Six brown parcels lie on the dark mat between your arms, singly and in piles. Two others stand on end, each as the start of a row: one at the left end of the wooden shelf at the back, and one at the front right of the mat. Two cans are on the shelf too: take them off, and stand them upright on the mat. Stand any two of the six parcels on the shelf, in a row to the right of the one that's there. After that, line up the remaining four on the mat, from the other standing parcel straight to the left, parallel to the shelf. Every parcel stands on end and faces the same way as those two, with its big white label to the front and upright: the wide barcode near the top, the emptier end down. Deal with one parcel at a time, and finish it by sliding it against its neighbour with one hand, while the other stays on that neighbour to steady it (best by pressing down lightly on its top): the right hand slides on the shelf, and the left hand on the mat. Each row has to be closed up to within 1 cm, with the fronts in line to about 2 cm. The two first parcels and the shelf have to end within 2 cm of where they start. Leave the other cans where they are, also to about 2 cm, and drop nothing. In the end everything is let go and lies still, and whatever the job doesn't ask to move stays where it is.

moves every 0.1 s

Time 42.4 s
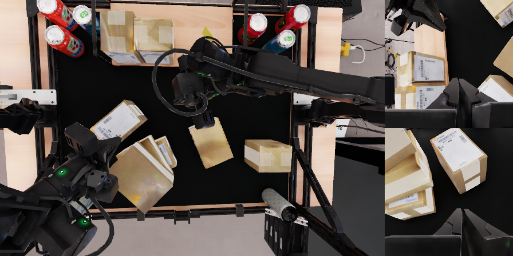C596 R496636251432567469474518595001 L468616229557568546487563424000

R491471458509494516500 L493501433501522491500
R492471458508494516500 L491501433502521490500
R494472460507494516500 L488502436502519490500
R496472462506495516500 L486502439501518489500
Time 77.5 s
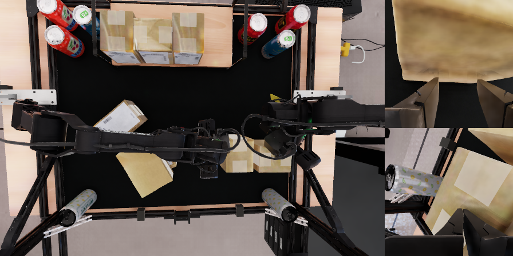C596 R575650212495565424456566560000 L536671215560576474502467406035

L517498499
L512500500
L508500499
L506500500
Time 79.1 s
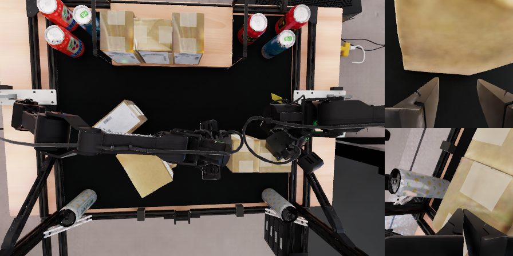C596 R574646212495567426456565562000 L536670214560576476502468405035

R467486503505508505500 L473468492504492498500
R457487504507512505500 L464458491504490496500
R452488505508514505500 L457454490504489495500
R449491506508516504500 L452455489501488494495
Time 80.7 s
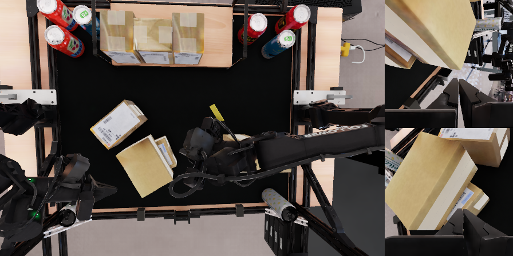C596 R500640221428568492534545582000 L457638195584551480547414480000

R487497502498507504500 L485505499488498501500
R494498500499503502500 L494501499495499500500
R498499499 L498501500
hold
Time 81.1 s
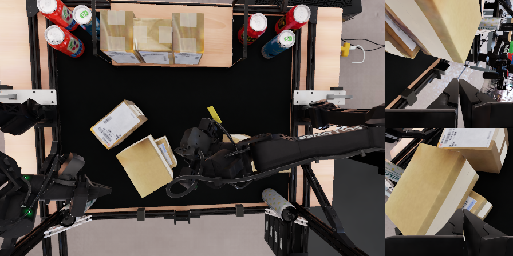C596 R497640221426567495536547580000 L455639195584549478548413487000

hold
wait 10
R499507501500501499500 L501508499502502501500
R497515500501501498500 L502515498503503502500
R495532499502500496500 L505532499507504504500
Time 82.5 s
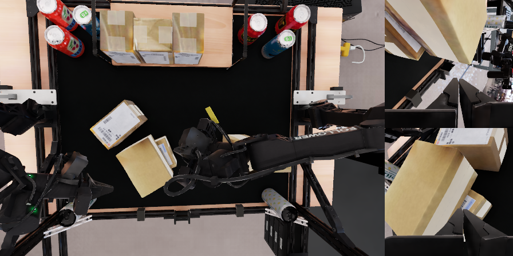C596 R496644221427568495538546580000 L455643194582552477549414483000

R493544499502499495500 L508543499510506504500
R487535493500498499500 L513535508510501502500
R482518487498496503500 L516521515508495499500
R483506487499497503500 L516508515504495499500
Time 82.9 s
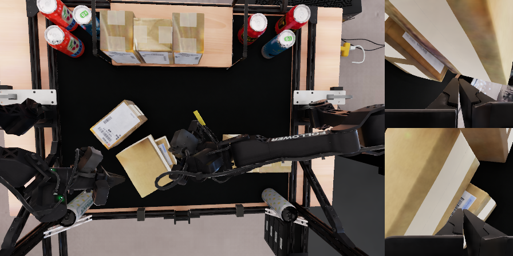C596 R491656218427568493536546581000 L460654198582556484551418474000

R486502491 L514504510502498499500
R488499493 L511501507
R490498494 L510500505
R494498496 L506500505
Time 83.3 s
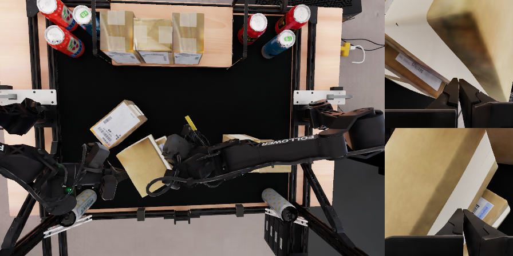C596 R487656216427569493536545582000 L464655201581556484551418474000

R497497497 L503499503
R497496496 L503498504
R498495496 L503498504
R499488497 L504490504501499500500
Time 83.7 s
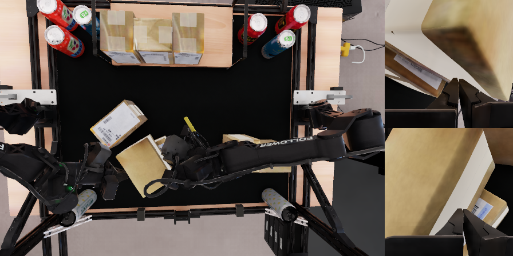C596 R487656216429570495537544582000 L465655200580557482552419473000

R501482497501499501500 L504484505503499500500
R509475498509497501500 L508478512511505498500
R516473499516496500500 L512475517518510497500
R514479498515495500500 L512482516516509497500
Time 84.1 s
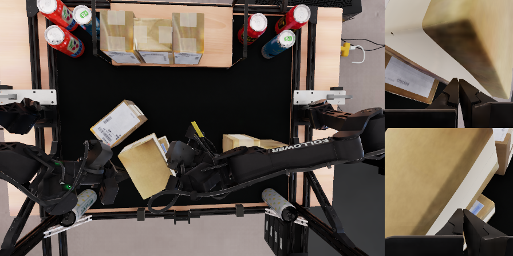C596 R491648216429571502535533587000 L467648203579558482547423458000

R509486497509496500500 L509488512510505498500
R503494498504498500500 L506494507504501499500
R500495497 L504496505
R498496497 L503498504
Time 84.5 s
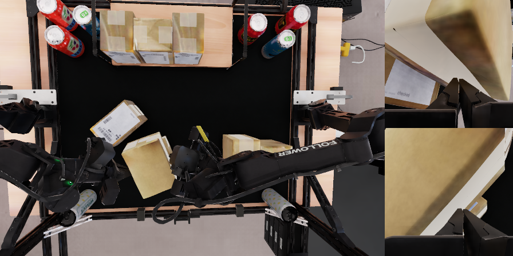C596 R493646216430571506533525591000 L468645205578559482544426449000

R498497497 L502498504
R498496497 L502498504
R498496497 L502498503
R498497497 L503498503
R498496497 L503498503
R498497497 L503499504
R498497498 L503498504
R503494499503499501500 L505495507505501498500
R508491499507498501500 L509492511509504497500
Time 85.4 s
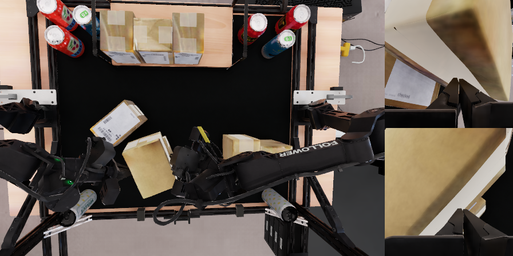C596 R494645217430571508532522592000 L469645206578559482542428446000

R518487500517495498500 L518487520518511495500
R526485501525494495500 L526484527525517493500
R531486502529493491500 L533485533530522491500
R531489503530493490500 L537489535532524489500
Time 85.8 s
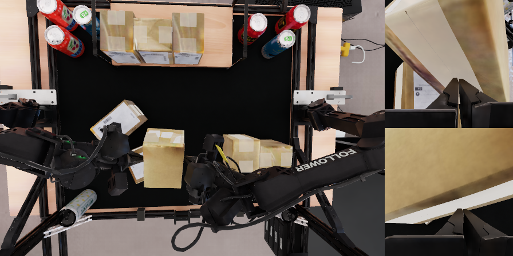C596 R506641216436573524521487597000 L479641217578559481518449416000

R528496505530493487500 L540495535532525487500
R526500504529493485500 L541500532530526485500
R521507505527494483500 L542508530529526484500
R517513507526494482500 L541512527528527483500
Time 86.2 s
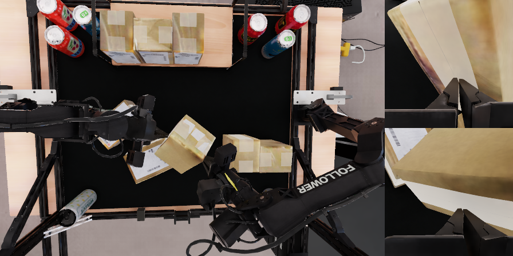C596 R517642217447572544502449586000 L495643233581554476479487403000

R513521508524495480500 L539519521528528481500
R510525508523495479500 L538524518527529480500
R505531508520496479500 L532531512524526480500
R501535508517497481500 L527535508521524481500
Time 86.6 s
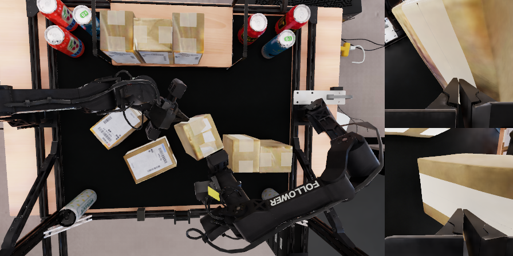C596 R520653218463570561479430568000 L509655242582544463449529419000

R499536506510499487500 L517536501513517488500
R499532506506500493500 L509532498507510493500
R499524505503500497500 L503524495502505497500
R499519505 L501518493500504499500
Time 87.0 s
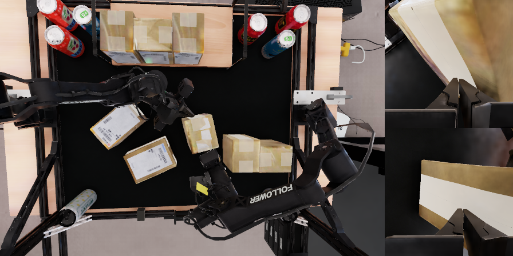C596 R521665219469569565471428563000 L512667244581541459443541429000

R499512504 L500511493
R499509505 L499510493
R500505505 L499505493
R501503505 L499503492
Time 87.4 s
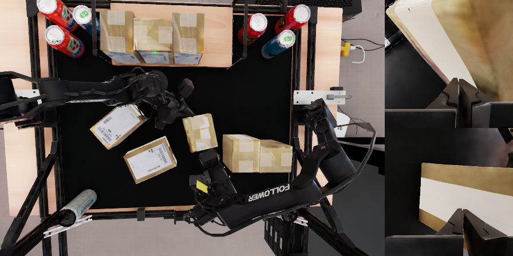C596 R520667219468569565472427562000 L513669245582540458443542429000

R500501505 L499502493
R500502505 L498502492
R500502504 L498501492
R500501505 L498502492
R500501504 L498502492
R501501504 L498502492
R500501504 L498501492
R500501504 L498502492
R501501499 L498502499
R503501494 L497502505
R501498491498502502500 L497499508500501500500
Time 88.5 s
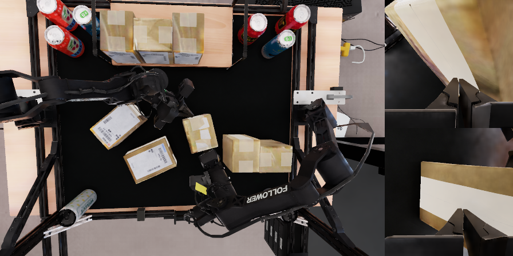C596 R521668218469568567472426562000 L512669244580539455441541430000

R499495489494503505500 L498497511501498499500
R495484485482506511500 L498482517503492497500
R493475483473509516500 L497471521504488496500
R498468488468512518500 L495461516501487495500
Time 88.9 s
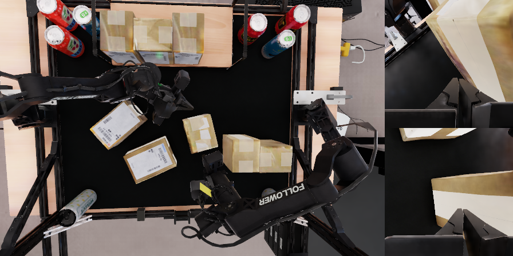C596 R519661212463578550490443581000 L511661251586537466451546426000

R504466495469514517500 L492459509498487495500
R510467505469515515500 L489460494491490497500
R512468512469516514500 L487465486486492500500
R518474523468519513500 L483477473479496505500
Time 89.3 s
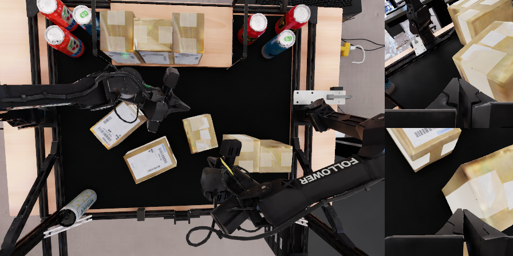C596 R523647215454586524519484597000 L507645248591531473463537415000

R522479529467521512500 L481485466475498508500
R527489536468522511500 L478496460473500513500
R530495541469523511500 L477500457472501515500
R527500536476520509500 L479503463477501514500
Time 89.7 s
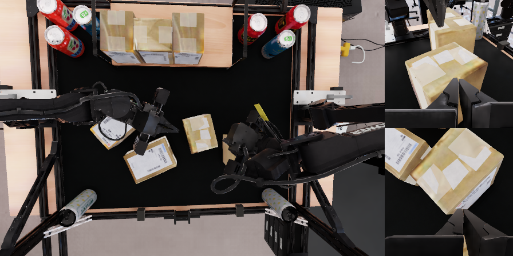C596 R532643228446584504545525586000 L500643234587533464461502408000

R523501529481517508500 L482503470482501511500
R515501518488511506500 L488502482489500507500
R509502511492507504500 L492503488493500505500
R504502504497503502500 L497501495497500503500
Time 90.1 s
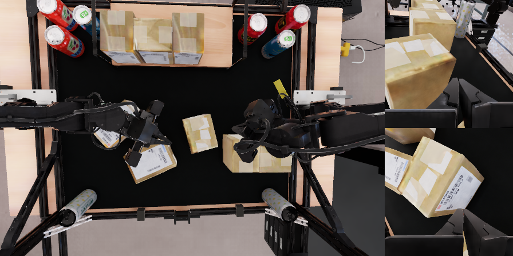C596 R538643236439580499557545569000 L495643225583535457462480410000

R502501502 L499502498
hold
hold
hold
R499506504501503500500 L501508500500500502500
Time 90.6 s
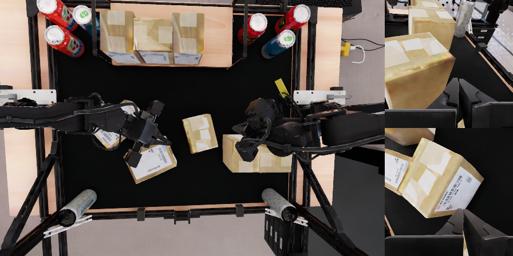C596 R538643237439579499557545568000 L495644225583536457462479410000

R497512509501506499500 L502517500500499504500
R493524513502509499500 L505533500500499508500
R490533516503511500500 L508544500500498511500
R487533500501503500500 L513534505500496508500
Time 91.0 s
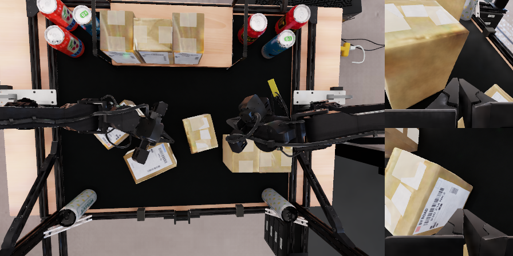C596 R535653241439579509565543562000 L497657225579545459466476409000

R485526483499493500500 L518518509501494503500
R486515480499491501500 L517506508501495500500
R489509487500494500500 L513504506501497500500
R488503494 L512502504
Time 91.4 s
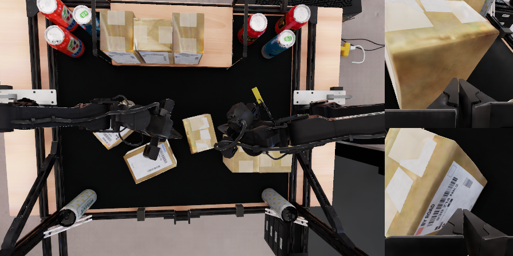C596 R530659236439579502560544567000 L503660228581546464472477407000

R486500495 L514501504
R489497497 L510499503
R493497498 L505498502
R495495499 L503497503
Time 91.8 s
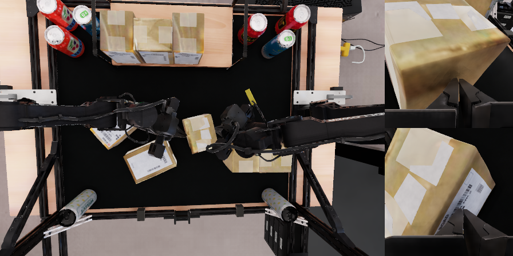C596 R527659235440580502560543567000 L506660229580547463472476407000

R496495498 L503497504
R497490499 L503491503
R498486499 L502487502
R498479490500509501500 L500479502501502498500
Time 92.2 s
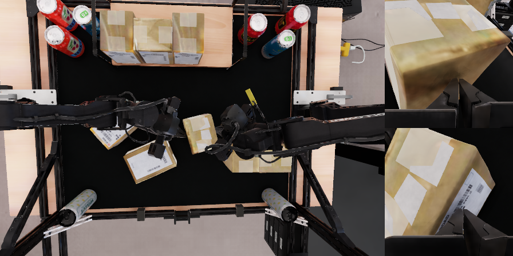C596 R527656234441581504561542567000 L506657229579547462470475408000

R497474483500518500500 L497474502501505497500
R497479483499518501500 L498479502500505496500
R497488487499513501500 L500488501500504497500
R497495494500506501500 L501496501
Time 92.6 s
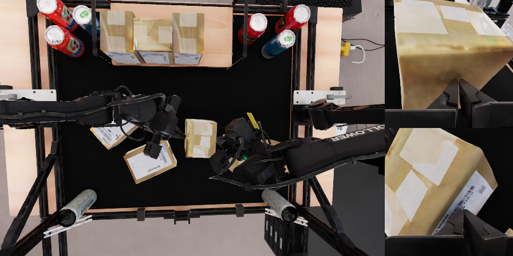C596 R527650228443581515573542554000 L505651229578545457464476410000

R497497498 L502496501
R498498500 L501498501
R498498500 L502498501
R498498500 L502498501
R498498500 L502497501
R498498500 L502498501
R498498500 L502498501
R497496495500504501500 L501496500500501498500
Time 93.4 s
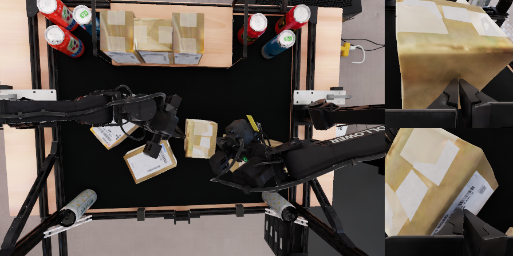C596 R527650228443581517574541553000 L505650229578545456463476410000

R497495490500508500500 L502494500500502497500
R495492479500517502500 L505492497499506496500
R494491470501523504500 L507491495498509495500
R492494463504526506500 L514494490497512494500
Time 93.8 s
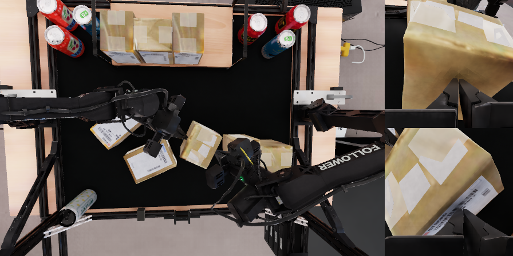C596 R526648217447579532584542535000 L507648228576540449454476414000

R489499462507527508500 L520498487496513494500
R490508467511524508500 L524507483495513496500
R490512473514520507500 L526511481494512497500
R493517484513513504500 L521517483496509498500
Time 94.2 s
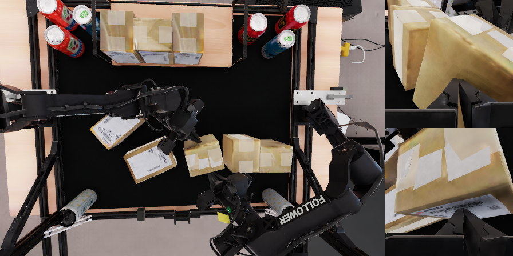C596 R522652204453567558587548516000 L517652224570532436442474423000

R495520492510509502500 L514520486497507499500
R497518499505504501500 L506518490498505500500
R498514501 L501514492499503500500
R499509503 L499510493
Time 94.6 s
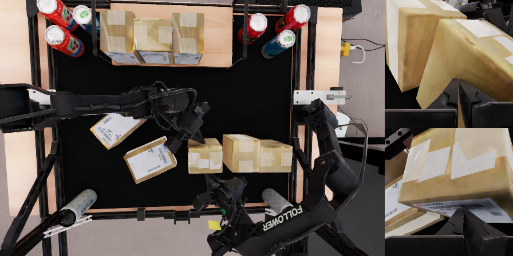C596 R522658202454562563586549514000 L520658223568530433439473425000

R499508503 L498508494
R499505504 L498505494
R499503504 L498504495
R499502503 L497503494
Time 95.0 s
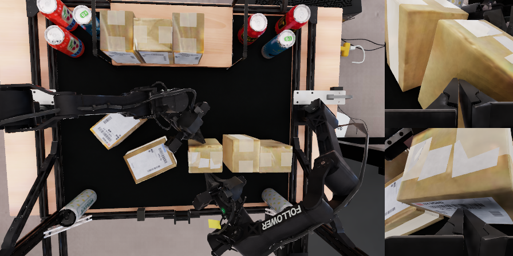C596 R521659202454562564586549515000 L521659223569529433439474425000

R500501504 L498502494
R500501504 L498502494
R500501504 L498502494
R499501503 L498501494
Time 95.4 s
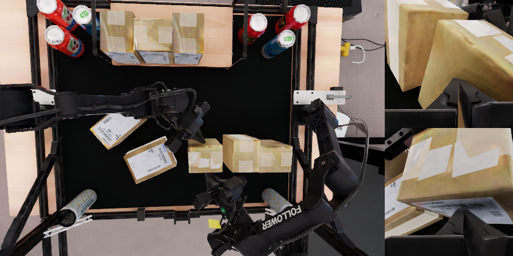C596 R522659202454562564586549515000 L521659223569529433439474425000

R499501503 L498501494
R499501503 L497502494
R500501504 L497502494
R500501504 L498502494
R499501503 L497502494
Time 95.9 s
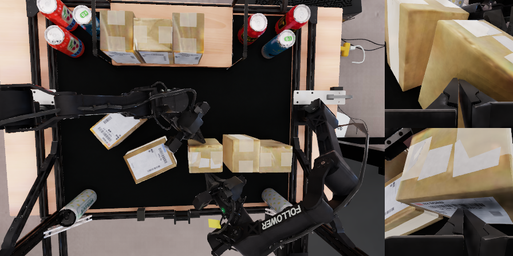C596 R522660202454562564586549515000 L521660223569529434439474425000

R499500503 L498501494
R500500498 L499502501
R500499492 L500502508
R502497489501498498500 L498502511500499504500
R505494486500495496500 L497502515500495506500
